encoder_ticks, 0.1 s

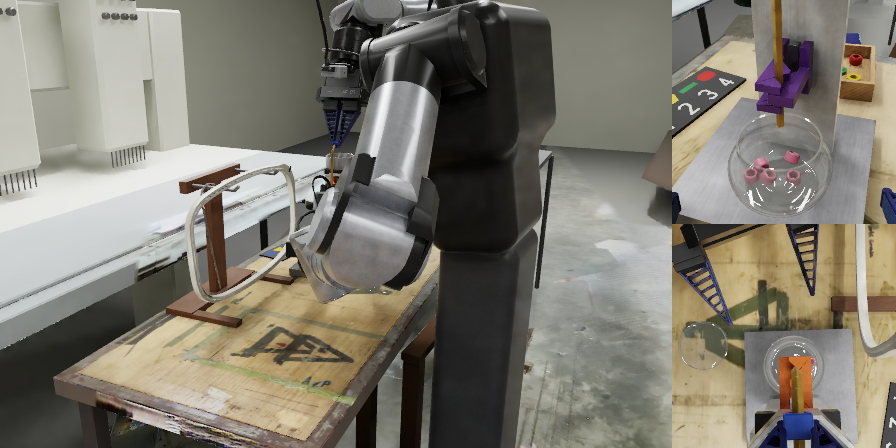R joints -99 -77 70 -118 59 -68 54, 297 -72 290, -9 47 -88, 98 18 -1, 13. L joints 8 50 -39 -118 -44 -14 26, 254 23 92, 47 -86 -21, -88 -48 0, 95. Camera -344 993 497, 49 -82 -30, -86 -52 0
925,1177,2842,702,2717,1270,2662,13,2140,2616,1601,710,1544,1887,2342,95

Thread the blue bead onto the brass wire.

857,1238,2860,709,2758,1215,2743,10,2140,2616,1601,710,1544,1887,2342,96
